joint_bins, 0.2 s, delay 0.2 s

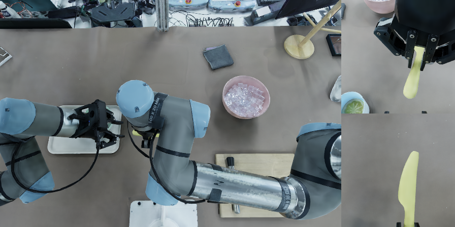R joints 23 -36 95 -107 106 169, 357 35 168, 0 0 -100, -100 10 0, 19. L joints -31 -104 -113 -130 -113 -359, 366 138 194, 11 -53 -84, -99 -16 -3, 45. Camera 198 -31 823, 34 -1 -94, -2 -100 0

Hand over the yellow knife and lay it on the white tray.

128 128 128 128 128 128 1 126 126 133 121 122 132 131
